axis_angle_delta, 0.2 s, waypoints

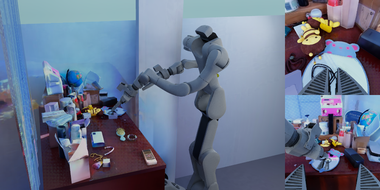R 356 -263 167, 93 -1 -37, -2 -100 -1, 118. L 584 -225 29, 58 -34 -74, -50 -87 0, 18. Camera 1048 1688 853, -32 -88 -34, -94 34 0

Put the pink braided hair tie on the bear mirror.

left position: -0.1 0.0 2.1; rotation: -0.42 0.85 -0.32 0.2; gripper: 2.0
